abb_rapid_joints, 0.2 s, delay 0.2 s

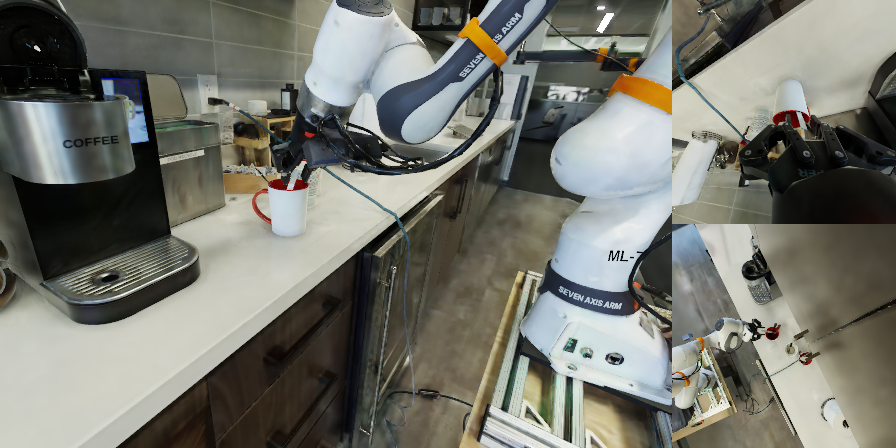R joints -33 -18 51 -148 -35 160 74, 516 128 146, 52 -24 -82, 41 91 -1, 40. Camera 85 642 342, 49 -77 -40, -83 -56 6
MoveAbsJ [-32.9,-18.3,51.1,-147.8,-34.8,160.3,74.5], vmax, fine, tool0;
g_MoveTo 39.7;

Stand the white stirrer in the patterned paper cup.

MoveAbsJ [-33.0,-17.2,51.0,-147.2,-34.9,160.4,74.3], vmax, fine, tool0;
g_MoveTo 0.4;
